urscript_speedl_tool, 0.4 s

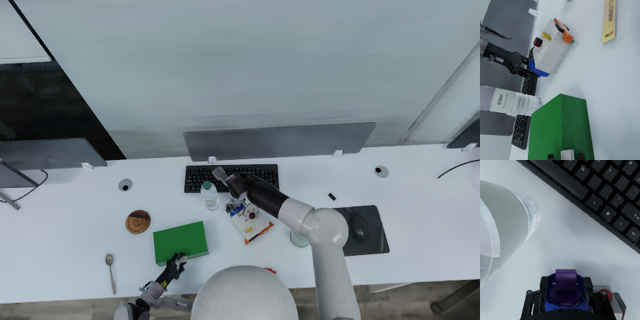R -47 1192 453, -8 99 9, 81 1 58, 49. L -258 1194 234, 47 41 78, 13 84 -52, 32. Camera 1252, -2 87 50, 100 2 0

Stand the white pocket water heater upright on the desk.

speedl(in_tool([-0.001, -0.002, 0.023, -0.02, -0.01, 0.01]), a=5) # right
rq_move(78) # right
speedl(in_tool([0.000, 0.000, 0.000, 0.00, 0.00, 0.00]), a=5) # left
rq_move(139) # left
